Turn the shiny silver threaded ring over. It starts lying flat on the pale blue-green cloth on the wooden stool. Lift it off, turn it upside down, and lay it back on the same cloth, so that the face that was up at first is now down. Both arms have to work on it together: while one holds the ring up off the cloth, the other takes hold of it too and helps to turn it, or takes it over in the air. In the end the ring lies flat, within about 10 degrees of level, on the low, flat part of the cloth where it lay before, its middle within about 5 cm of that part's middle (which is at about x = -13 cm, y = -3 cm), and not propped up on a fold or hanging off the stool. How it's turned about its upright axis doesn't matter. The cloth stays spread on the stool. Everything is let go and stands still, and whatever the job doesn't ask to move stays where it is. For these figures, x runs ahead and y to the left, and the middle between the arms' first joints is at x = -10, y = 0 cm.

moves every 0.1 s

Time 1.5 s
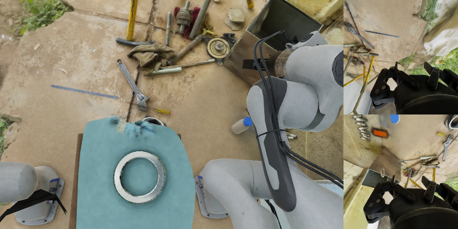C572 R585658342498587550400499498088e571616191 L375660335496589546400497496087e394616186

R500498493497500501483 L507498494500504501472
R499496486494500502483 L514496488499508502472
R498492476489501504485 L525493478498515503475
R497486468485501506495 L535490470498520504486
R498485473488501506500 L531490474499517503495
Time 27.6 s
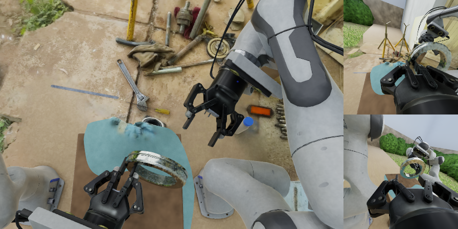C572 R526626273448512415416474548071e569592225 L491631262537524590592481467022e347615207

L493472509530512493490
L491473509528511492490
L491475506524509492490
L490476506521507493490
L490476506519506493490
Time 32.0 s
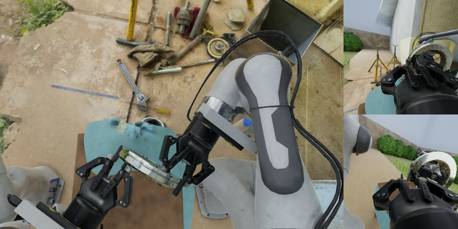C572 R510630246446507416418473551034e562612195 L489624266552488584584492447022e337631201

R499495499498500500461
R501496499498500500471 L497499503
R501496500498500499475 L497498504
R501496500498500499475 L497498503
R502496500498500499475 L497498503
R502496500 L497498503
R502496500 L497498503
R502496500 L497498503
R502496500 L497498503
R502496500 L497498503
R502496500 L497498503
R502496500 L497498503
R502496500 L497498503
R502496500 L497498503
R502496500 L497498503
R502496500 L497498503
R502496500 L497498503
R502496500501500503490 L497498503
R502496500503500506490 L497498503
R502496500505499509490 L497498503
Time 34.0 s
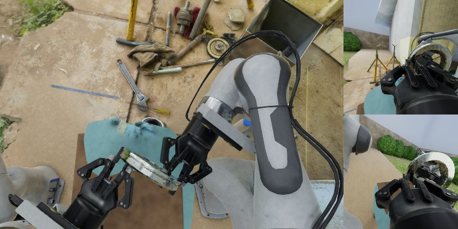C572 R509630246446507416419471550026e562612195 L489624266553488584584492446023e337631201

R502496500507499511490 L497499503
R501496500505500509490 L497499503
R501496500503500506490 L497499503
R501496500502500504490 L497499503
R501496500501500503490 L497499503
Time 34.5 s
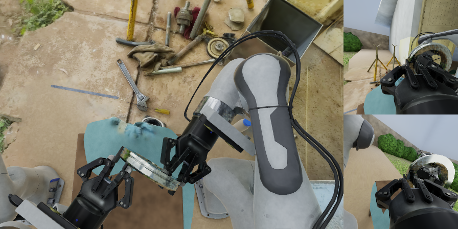C572 R509630246446507416421463548024e562613195 L489624266553487584584492446023e337631201

R501496500501500503490 L497499503
R501496500 L497499503
R501496500 L497499503
R501496500 L497499503
R502490500500500504490 L498509504499498502490
R503483501500499506490 L500519505498499505490
R504479501500499508490 L501526506497499506490
R505475501499499509490 L503533507497499508490
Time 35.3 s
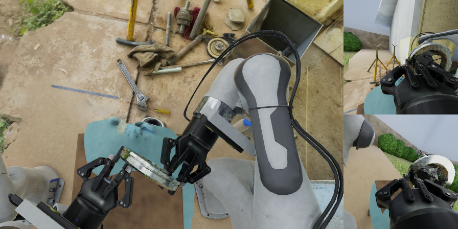C572 R509630246446507416421461548024e562613195 L489624266553487584584492446022e337631201

R505474501499499508490 L503535507497499509540
R505474501499499508490 L504535506497499509540
R506472501499499508490 L504536506497499509540e504481512
R506471501499498509490 L505537506496500510540e504480513
R506469501499498509490 L500539496496500510534
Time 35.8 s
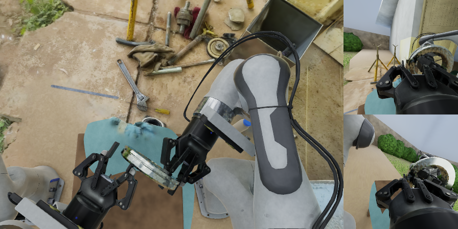C572 R509630246446506416421461548024e562613195 L489624267552487584584492447049e337631201

R506467501499498509490 L495541487496500510525
R504470500504496509490 L487542476496501510516
R503474498509493508490e510492506 L481542469496501511507
R500478497516490507490e512490508 L476540466497501511500
R498483498522487505490 L473538468498500511500
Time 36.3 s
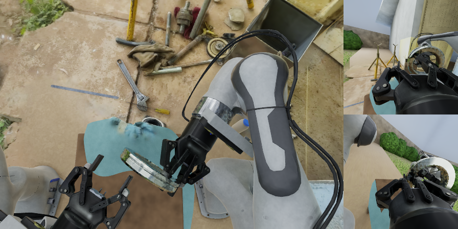C572 R509631245449511415420457542024e562613195 L483624258552488584584489446075e330633210

R495485500525486504490 L472536471499500512500e477501547
R493486502526485503490 L471534473499499512500e480500546
R492485505526485504490 L471532475499499512500
R492484507525484504490 L471530475499500513500
R492484508525484504490 L472527476499500513500
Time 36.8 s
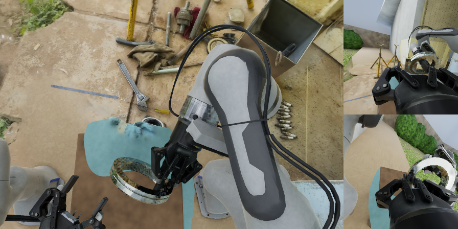C572 R507636244460537416415451519024e563613194 L473622249552488584584488447075e322637222

R492483509524484504490 L471525477500500513500
R491483510524484504490 L474524479500500513500
R490483510524485504490 L476524481500500513500
R490484510524485504490 L482526485500499513500
R490484510524485504490 L487528489500499513500e500491523
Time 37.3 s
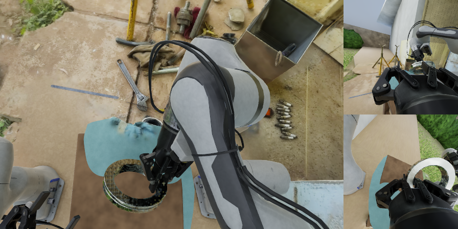C572 R505641246475562426412453490024e565613194 L461617241553489584583487446075e317642232

R490485509524485503490e515496502 L495531493501499514500e502486518
R489486508525485503490 L501534495501500514500
R489486507525485503490 L505536496501500514500
R489487507526484504490 L506537497501500514500
R489487507526485504490 L506537498501500514500
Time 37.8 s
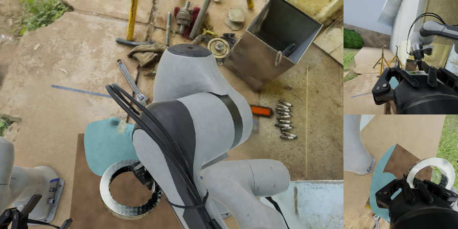C572 R503647249489583446415464462024e567617190 L458616240552488585583486447075e316643234

R489488507526485504490 L506537497501500514500
R489488507526485504490 L507537497501500514500
R489488507527485504490 L507537497501500514500
R489488507527485504490 L507537497501500514500e507478513
R489488506527485504490 L507537497501500514500e507477513
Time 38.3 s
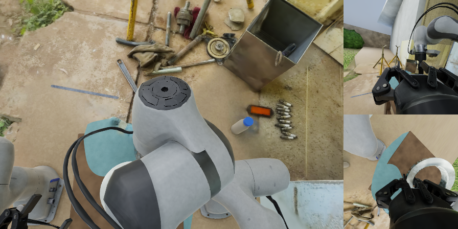C572 R502653251498596471421481441024e569625184 L458616240552488585584486447075e316643234

R489492507527485504490 L507537497501500514500
R489497507526485504490 L508537496501500514500
R490500507519488505490e520523488 L509537496501500514500
R492502506513491506490e519516492 L509537496501501514500
R493499506508494507490 L509537496501501514500
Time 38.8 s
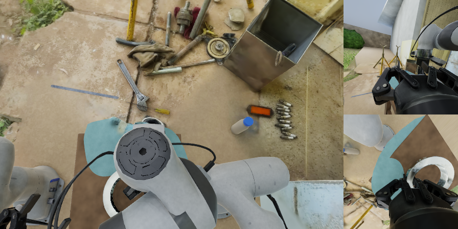C572 R501661252503600493428498431024e573636179 L458616240552488585584486447075e316643235

R493495505505495508490 L509537496501501514500
R491491505503495508490 L509537497501500514500
R491492504502495508490 L509537497501500514500e509472514
R492498504502495508490 L509535497500500513500e509473514
R493503504502495508490 L509532497500500512500
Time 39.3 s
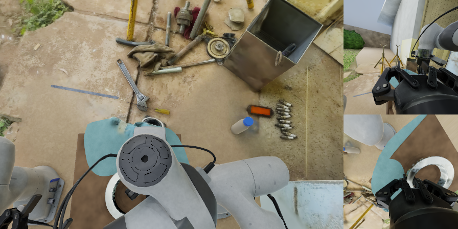C572 R502662253503600495428499430024e574638178 L458618240552490585584489447075e316641236

R493505504501496508490 L508530498500501511500
R493506504501496507490 L508528498500501510500
R493506504501496507537 L508527498500500510500
R493506504500496506537e515496502 L508527499500500510500
R493506504500496506536e515495502 L508527499500500510500
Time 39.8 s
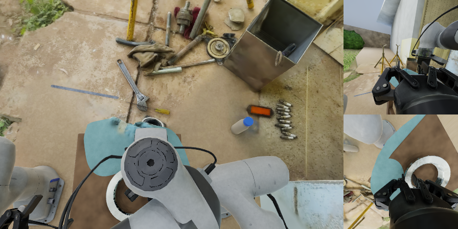C572 R501662252500600496429497430037e575639177 L458619240552490585584490447075e316640237

R495506505500496505528 L508526499500500510500
R496505505500497504519 L508526499500500509500
R500500500500500500510 L500500500500500500500
R500500500
L501502500
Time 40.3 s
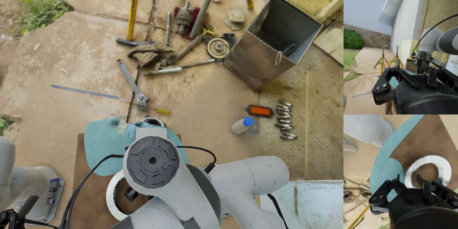C572 R501663253499600496429496430060e575639177 L457615240552488585584486447075e316641237

L504510501500500504500
L506516501500500505500
L507517502500500506500e502495499
L507517502500500506500e502495499
R500490500 L507517502500500506500
R500480500 L507517502500500506500
R500465500 L507517502500500506500
R499450499 L507516501500500506500
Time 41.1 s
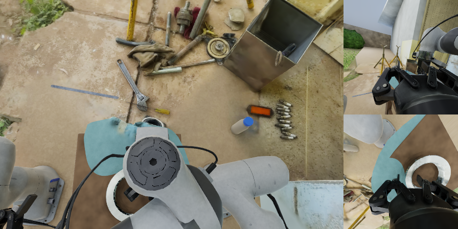C572 R501662253500600497429497430060e575639177 L456616240551488585584486447075e316641237

R498445498 L506513498500500505500
R497445498 L505508496501501503500
R497459499 L504506495
R497471500497499500500 L503504495
R497480500497500499500 L503504496
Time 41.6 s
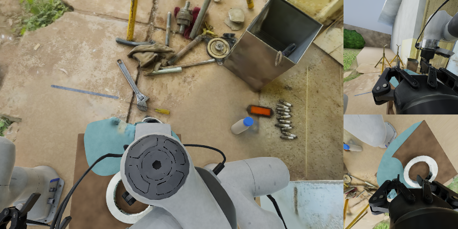C572 R501649253499600498429498430060e573634179 L457618241551490585585488448075e316640237

R498485500 L503504496
R499486500 L503504496
R499487500 L503504496
R498487500 L503504496
R498487500 L503504496
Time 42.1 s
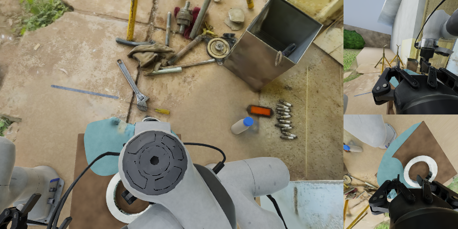C572 R501649253500600497429498430060e573633180 L457618241551490585585489448075e316640237

R498487500 L502503497
R498487500 L502502498
R498487500
R498488500
R499491500
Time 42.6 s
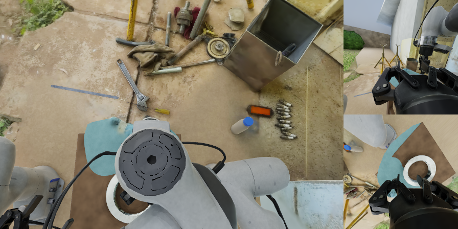C572 R501646253500600497429498430060e572631181 L458619240552490585584490447075e316640237

R500495500
R500498499
hold
R501502499
R501502499
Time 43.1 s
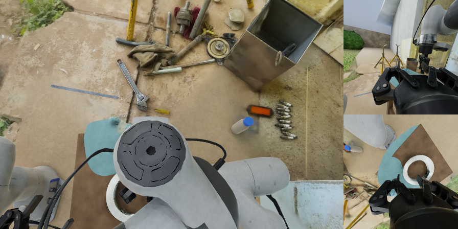C572 R500645253500600495429497430060e572629182 L458619240552490585584490447075e316640237

R501503499
R501503499
R501503499
R501503499
R501503499
R501503499
R501503499
R501503499
R501503499
R501503499
R501503499
R501503499
R500503500
R500502500
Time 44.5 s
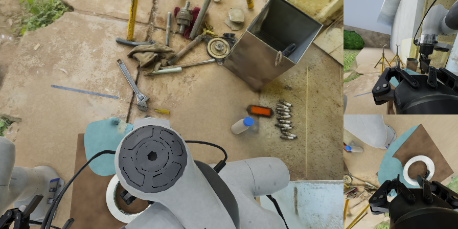C572 R501645253500600496428497430060e572630181 L458619240552490585584490447075e316640237

hold
hold
hold
hold
hold
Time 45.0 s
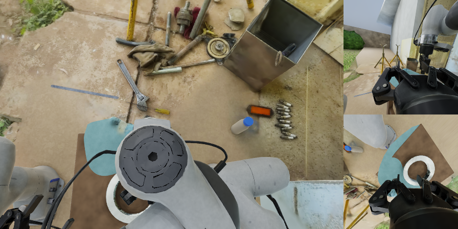C572 R501645253500600496428497430060e572630181 L458619240552490585584490447075e316640237

done
